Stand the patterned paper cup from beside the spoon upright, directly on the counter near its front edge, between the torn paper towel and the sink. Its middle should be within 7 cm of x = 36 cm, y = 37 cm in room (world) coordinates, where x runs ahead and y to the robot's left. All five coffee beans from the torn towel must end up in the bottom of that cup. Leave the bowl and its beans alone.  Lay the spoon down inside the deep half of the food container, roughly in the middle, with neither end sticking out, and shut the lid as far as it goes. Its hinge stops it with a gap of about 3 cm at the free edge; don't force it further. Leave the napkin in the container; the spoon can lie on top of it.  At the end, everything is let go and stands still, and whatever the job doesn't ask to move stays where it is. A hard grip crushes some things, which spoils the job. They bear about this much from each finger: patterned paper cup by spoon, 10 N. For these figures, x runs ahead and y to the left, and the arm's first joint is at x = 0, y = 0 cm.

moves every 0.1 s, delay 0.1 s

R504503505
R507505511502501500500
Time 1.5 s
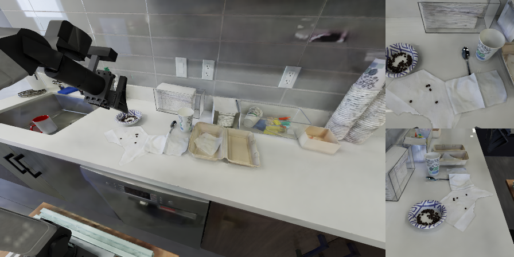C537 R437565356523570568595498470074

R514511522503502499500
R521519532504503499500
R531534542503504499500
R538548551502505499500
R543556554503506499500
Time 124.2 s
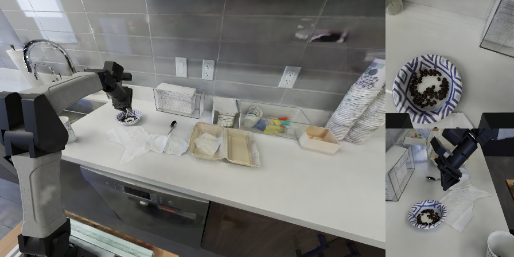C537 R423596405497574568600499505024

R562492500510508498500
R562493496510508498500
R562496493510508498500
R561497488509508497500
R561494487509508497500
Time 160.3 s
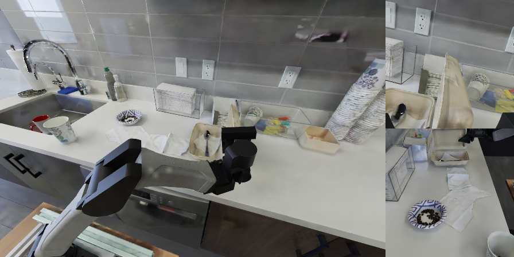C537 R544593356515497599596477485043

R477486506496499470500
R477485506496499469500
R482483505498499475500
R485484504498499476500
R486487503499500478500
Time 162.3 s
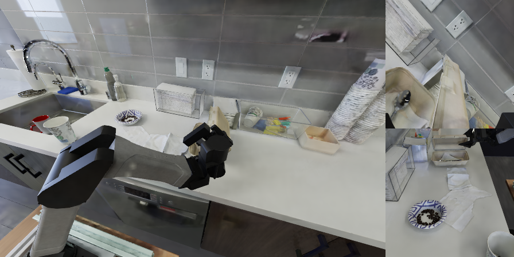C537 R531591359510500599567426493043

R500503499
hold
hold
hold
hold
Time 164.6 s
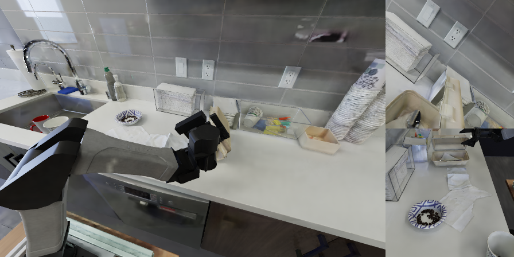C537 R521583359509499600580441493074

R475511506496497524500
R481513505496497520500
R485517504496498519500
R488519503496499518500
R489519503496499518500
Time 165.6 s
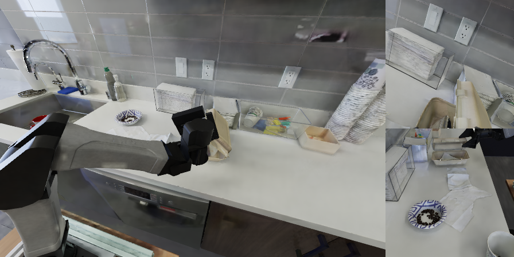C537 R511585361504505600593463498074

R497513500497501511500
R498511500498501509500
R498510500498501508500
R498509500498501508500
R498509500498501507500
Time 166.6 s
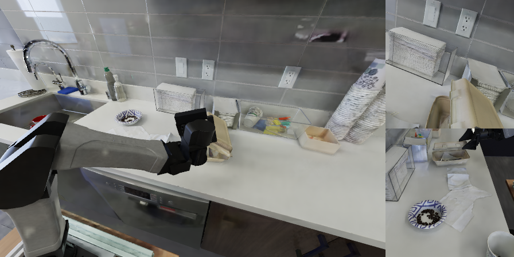C537 R510588362504509599596473498074

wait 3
R501496500501500498500
R502491500502500497500
R502489500502500496500
R502487500502500496500
R504487499502501496500
R506488498502502496500
R510489496502505497500
R514490494502507498500
R513490494502506498500
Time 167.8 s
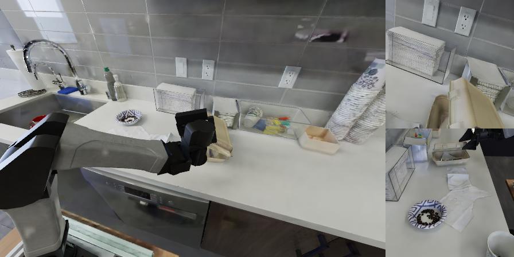C537 R510589361506510599597475497074

R512491495502506497500
R513492494502506497500
R514493493501506497500
R513494492501505497500
R513495492501505498500
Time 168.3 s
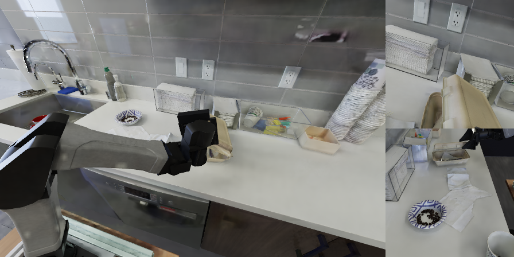C537 R513589360511511599597477491074

R512496493501505499500
R510496495501504498500
R508496496501503498500
R507496496501502498500
R506496497
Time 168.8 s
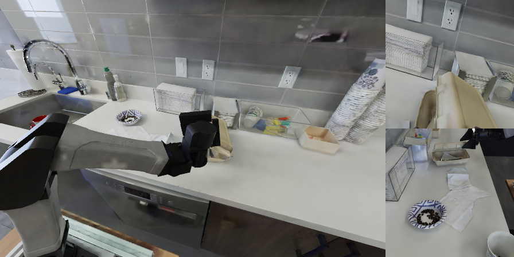C537 R515589359515511598597477488074

R505496497
R505496497
R505496497
R504496498
R503496500
R501496501
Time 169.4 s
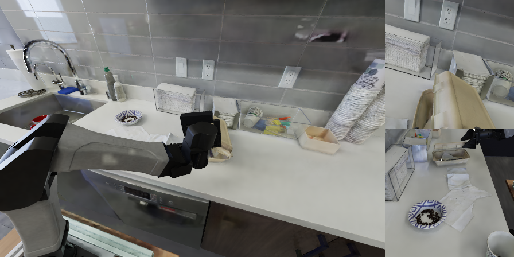C537 R516589358516511598596477486074

R501497501
R501498501
hold
hold
hold
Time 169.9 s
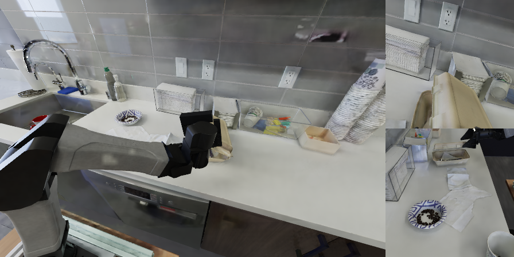C537 R516589358517510598596476486074

R498502501500499501500
R496504502500498503500
R493507502500497504500
R491509503499497506500
R489511503499497506500
R487513503499496507500
R485515502498496508500
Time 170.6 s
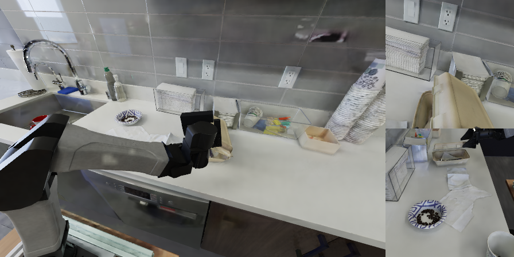C537 R516589358517510598597478486074

R482517502498495508500
R480519503498495509500
R477520503498494510500
R476518504498494510500
R476516504498494509500
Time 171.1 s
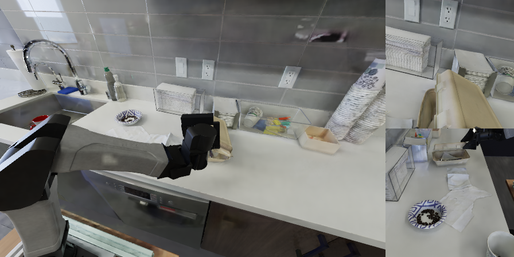C537 R514591358515511598598483487074

R478513503498494507500
R479512503498494508500
R478512503498494508500
R479512502498494508500
R478514502498494509500
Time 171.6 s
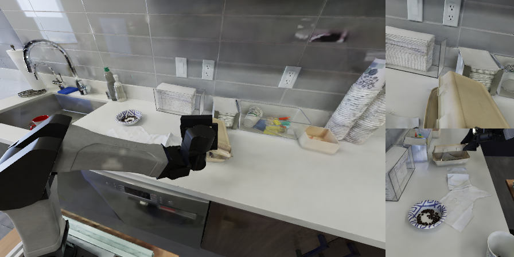C537 R512593359513512598598486489074

R478514502498494509500
R479514502498495509500
R481512502498495508500
R482511501498495506500
R483510501498495506500
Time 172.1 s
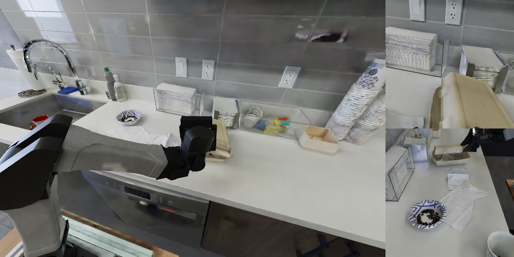C537 R510594359511513599599490490074

R484510501498496506500
R484510501498496506500
R486509501498496505500
R488506501498497504500
R490506500498498504500
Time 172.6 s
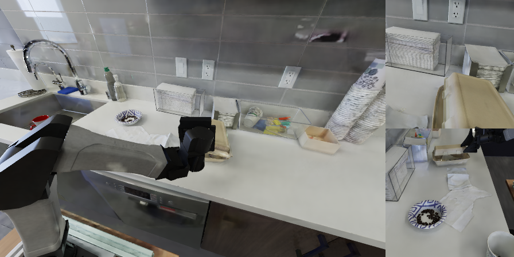C537 R508595359509513599599491492074

R493506500498498503500
R496506500499499503500
R498507500
R499507500
R499507500
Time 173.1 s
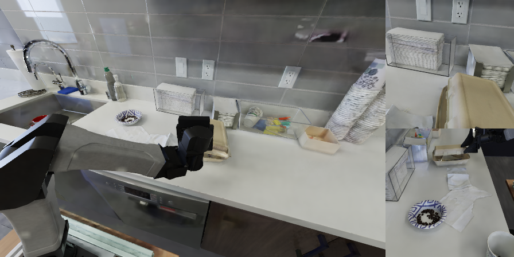C537 R506595359507514599600493494074

R499506500
R499506500
R499506500
R499506500
R499506500
R499506499
R499505499
R499505500
R499505500
R499505500
R500505499
R499505500
R499505500
R500505500
R500505500
R500504500
R500504500
R500499500500500500500
R501494500500500499500
R502478501502500494500
R503463501504500490500
R503448502506500486500
R504433501508500482500
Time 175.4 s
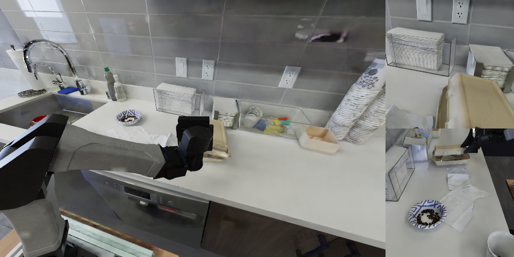C537 R506595359507514599600493494074

R505429501509500480500
R507425501510501478500
R509426501511501477500
R510426501511501476500
R512427501511502476500
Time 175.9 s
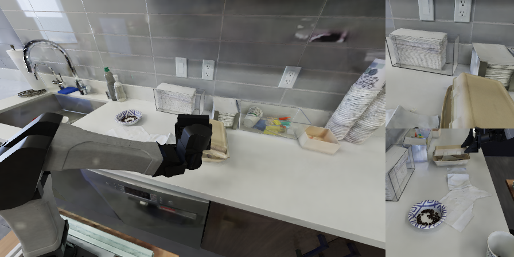C537 R504594359505515599600496496074

R512427501511502475500
R512427501511502475500
R512427501511502475500
R512431501511502476500
R510445501509502480500
R509467500506502485500
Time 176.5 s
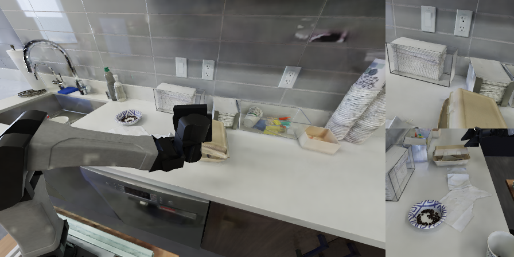C537 R505581360506509599599486495074

R509487500504502491500
R508499500502501495500
R506502500501501497500
R504505501
R503507501
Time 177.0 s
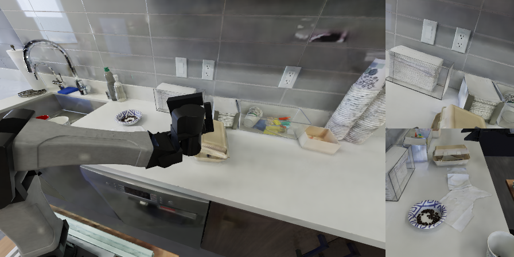C537 R506574360507503600597476494074

R503508501
R503508500
R503509500
R502508500
R502507500
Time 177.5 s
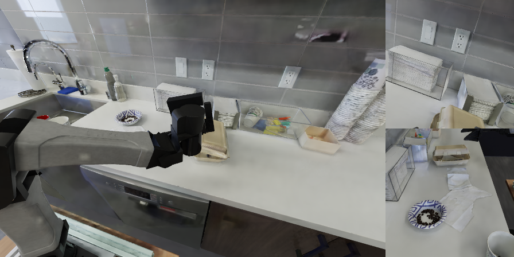C537 R506574361507503600597475494074

R501504500
R500503500
R499502500
R499502500
R499502500
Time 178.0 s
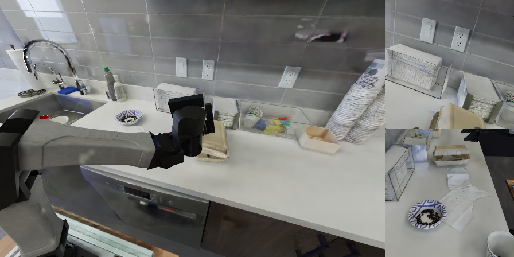C537 R507575361507504600597475494074

R499502500
hold
hold
R499502500
hold
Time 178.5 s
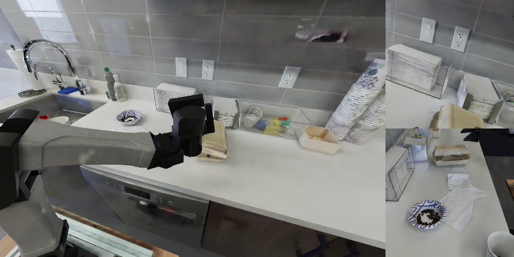C537 R507575361507504600597475494074

hold
hold
hold
hold
hold
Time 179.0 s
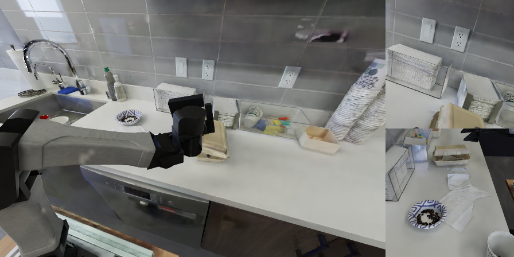C537 R507575361507504600597475494074

done
